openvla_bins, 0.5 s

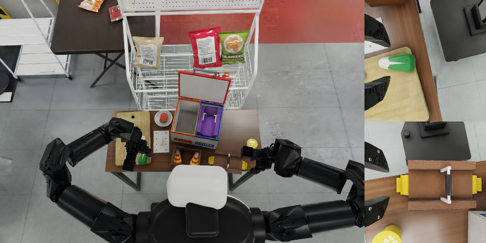R 350 221 1290, -16 34 93, 16 -92 37, 47. L -201 164 1288, 1 38 92, -98 -20 10, 58. Camera 1347, -1 -38 -93

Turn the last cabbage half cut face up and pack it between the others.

128 128 128 128 128 128 129 126 133 139 128 128 128 159
